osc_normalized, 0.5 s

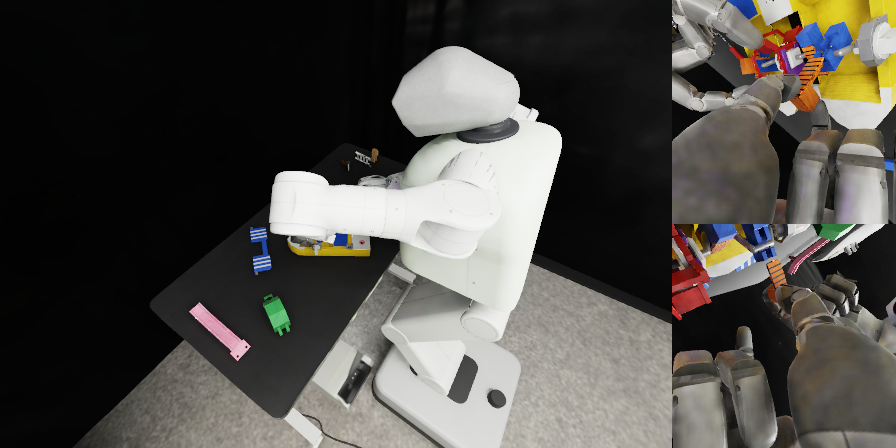R 433 30 123, 22 74 -63, -97 13 -18, 40, tips -49 -72 199, -47 -124 200, -24 -79 96, -4 -83 91, 16 -88 80. L 441 93 114, -1 -59 -81, 69 58 -43, 18, tips -42 81 195, -42 108 195, -25 76 100, -5 79 94, 14 82 85. Camera -22 656 935, 36 -57 -74, -84 -54 0

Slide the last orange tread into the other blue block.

[0.082, -0.136, 0.000, -0.258, -0.130, 0.238, 0.17, 0.000, 0.000, 0.000, 0.000, 0.000, 0.000, 0.000, 0.000, 0.000, 0.000, 0.000, 0.000, 0.000, 0.000, 0.000, 0.000, 0.000, 0.000, 0.000, 0.000, 0.000, 1.00, 0.000, 0.000, 0.000, 0.000, 0.000, 0.000, 0.000, 0.000, 0.000, 0.000, 0.000, 0.000, 0.000, 0.000, 0.000]
